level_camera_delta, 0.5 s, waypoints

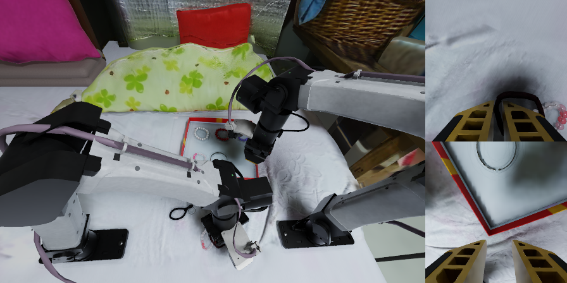R 139 427 294, -7 100 2, 45 1 89, 26. L 56 530 93, 12 96 -24, -87 -1 -49, 6. Camera 542, 3 78 62, 100 -4 0

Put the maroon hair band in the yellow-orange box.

R500500500500500500501 L502437500501498492494
